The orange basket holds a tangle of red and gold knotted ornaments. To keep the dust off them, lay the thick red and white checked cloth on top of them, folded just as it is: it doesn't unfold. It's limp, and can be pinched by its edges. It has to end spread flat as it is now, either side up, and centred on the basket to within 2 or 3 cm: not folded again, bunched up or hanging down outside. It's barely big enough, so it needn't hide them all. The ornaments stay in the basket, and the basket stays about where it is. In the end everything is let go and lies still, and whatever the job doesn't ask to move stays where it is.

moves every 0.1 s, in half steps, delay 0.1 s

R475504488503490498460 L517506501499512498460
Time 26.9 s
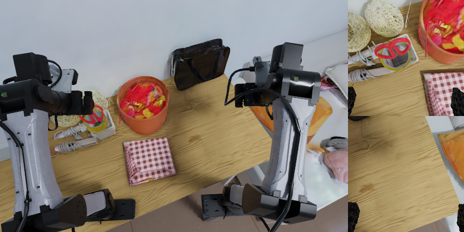C560 R562633345498587549600500503094 L423633338496587549600500507094

R447508475505478497460 L534514501496524498460
R425510464508468494461 L549522501495534496461
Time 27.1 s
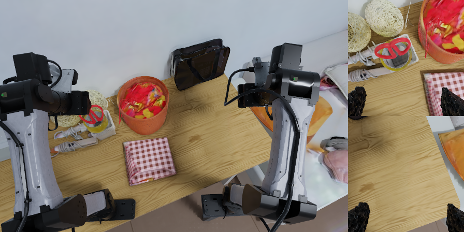C560 R560634344497588548600501505065 L423633338497587549600500506065

R417498459514464493481 L562528502494542494481
R434494467516470492491 L556524501494540494490
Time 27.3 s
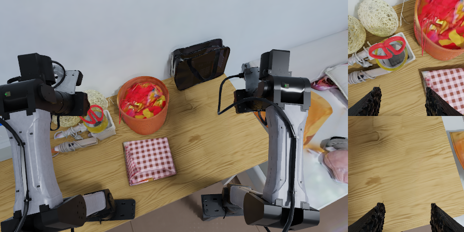C560 R553636341493588547599500515041 L426635338500588547600500498041

R437498470516470492500 L557522503496540493500
R436504473516470492500 L557524503496542493500
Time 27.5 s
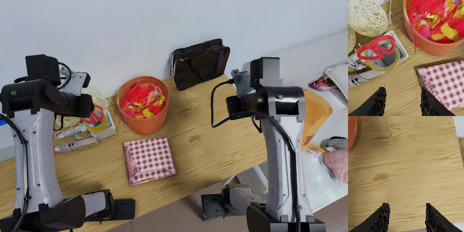C560 R547636337489587549597499524036 L430636338505589546599500490036

R440504475514474493500 L556528501494540494500
R439502474516474492500 L557530503493542493500
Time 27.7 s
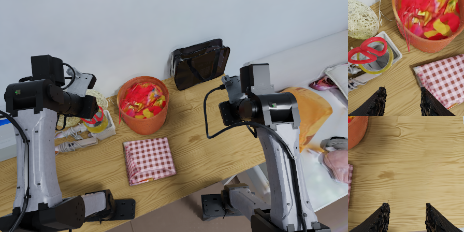C560 R541638334486586549594496534036 L433638338510589544598499481036

R437502475517476493500 L558530504494544492500
R441504477516478494500 L553528503496540493500
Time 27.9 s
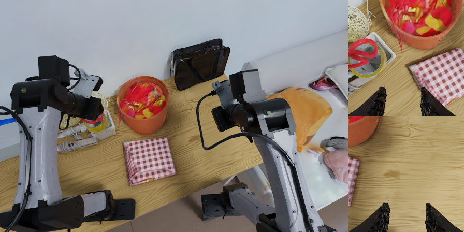C560 R535639331483585549590493543036 L437640338514590541596497472036

R443504476517480496500 L554530502496542493500
R439504478517480496500 L557530503497542492500
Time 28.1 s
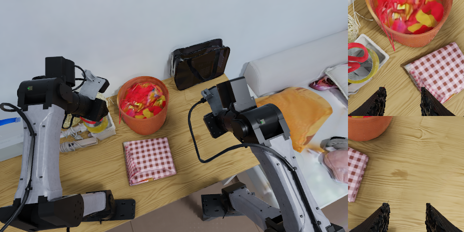C560 R530640328480585549586491551036 L440642339519591538593496464036

R445504479515480497500 L553528503496540491500
R443504480516480499500 L553532503496542491500
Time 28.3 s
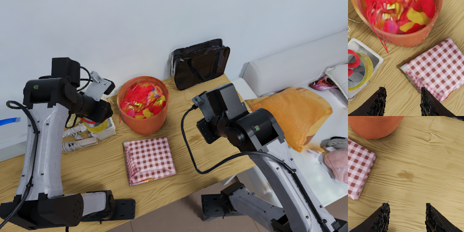C560 R524642325477584549580488558036 L443645339523591535589495455036

R441506480516480499500 L554534505496544491500
R441506480516480499500 L552534502496540491500
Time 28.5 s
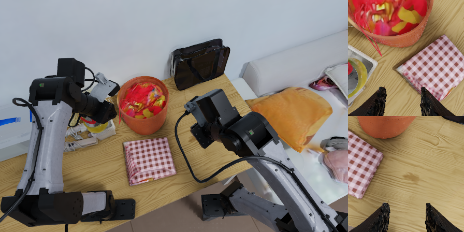C560 R519644323475584548575486564036 L446647339526591531585493448036

R439506481517480501500 L553536500496542491500
R437510482517480501500 L552536499496542491500
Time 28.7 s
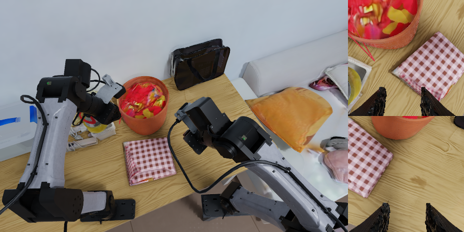C560 R513645320472583547569483571036 L449650340530592527580492440036

R441510484516482502500 L549534498496540491500
R438512484516480502500 L547538498493542490500
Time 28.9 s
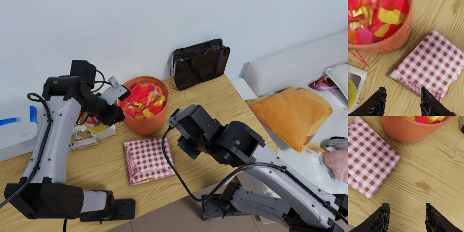C560 R508647317469583547562481576036 L452653340533592523574490434036

R434518484514478500500 L545542496493544490500
R435520486513480498500 L543540495493540490500
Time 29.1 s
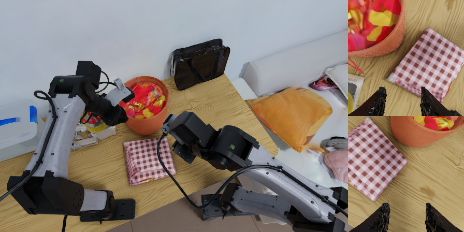C560 R504649314466582547557478580036 L455656340535592519568489428036

R432524485513478498500 L543544493493542490500
R428526483516474499500 L542544491494544487500
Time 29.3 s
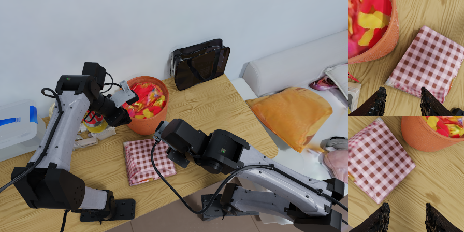C560 R499652312464582545550476583036 L457659341537592514561487422036

R434524484514474500500 L539542490492540488500
R434530484516472499500 L537546490492542488500
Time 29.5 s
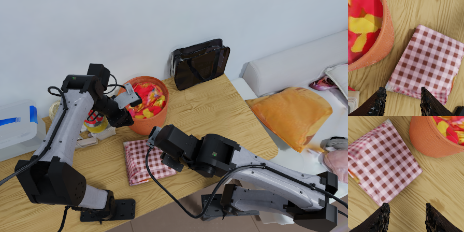C560 R494655310462581544544475586036 L459663341539592510554486417036

R432534485517470501500 L535548488492544488500
R437534485516470499500 L532544486492540488500
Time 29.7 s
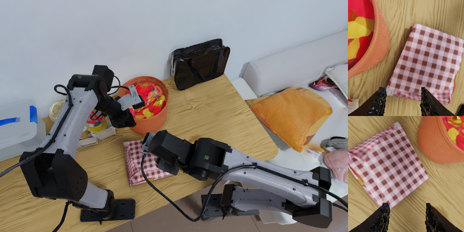C560 R490658308460581542537473589036 L461666341540591505546484413036

R437542485516468499500 L529548486489542488500
R441542487516468502500 L528546484489540488500
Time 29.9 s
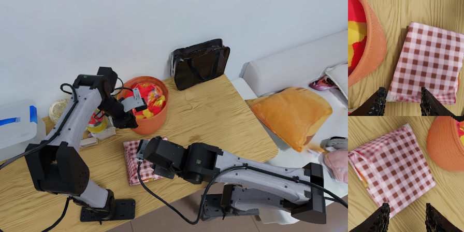C560 R486662306458581541530470591036 L462670342541591500538483409036

R445546486513468501500 L525544483489540488500
R456526491511476502500 L523530480492530488500
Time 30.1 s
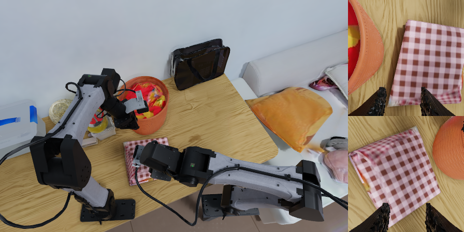C560 R483667305457581540523467592036 L463674342542591495529482406036

R461520492509476506500 L520524479492526488500
R467520491506478506500 L517520479491524489500
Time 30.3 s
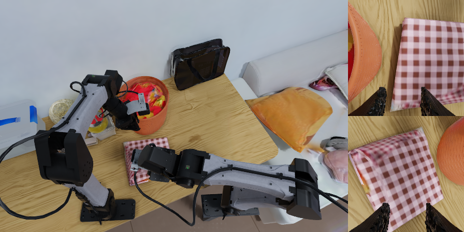C560 R481670305456580540518465592036 L464676342542590492523481404036

R476526490505478504500 L517524479489522491500
R476522490505480504500 L517522479489520491500
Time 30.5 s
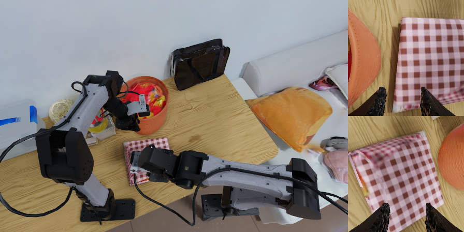C560 R480673305454580539515463592036 L464678342542590490518481403036

R477518491503482505500 L517516479489516491500
R477516491502482503500 L516514477489514491500
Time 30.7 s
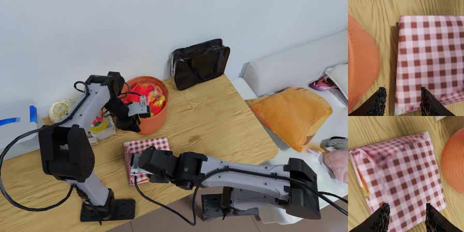C560 R479675304453580539511462592036 L464679342542590489514481403036

R480514492502484503500 L516514477487514492500
R480516492501484502500 L516514477487514492500
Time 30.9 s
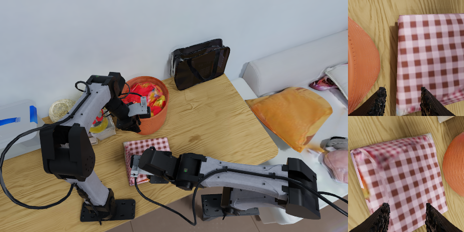C560 R478676304452579538509461592036 L464680342542590488512481403036

R483516492501486502500 L516514477487514492500
R484512494501488502500 L513510477487510492500
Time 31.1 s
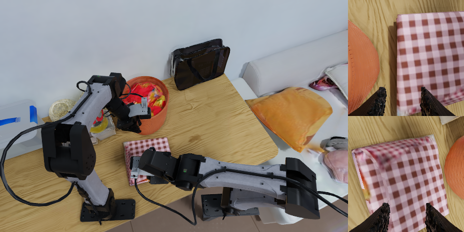C560 R478677304451579537506461592036 L465681342542590486509480402036

R487508494499490503500 L512506478487508492500
R489502495501492504500 L512502478487506492500
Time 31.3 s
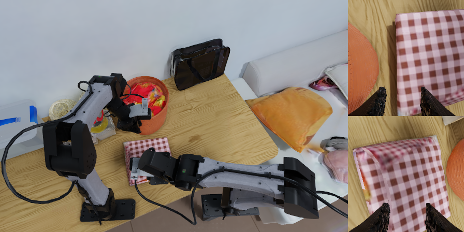C560 R477678304451579536504461592036 L465682342541590485508480402036

R489502495499494503500 L513502477487504492500
R491502494499494503500 L513500477488504493500
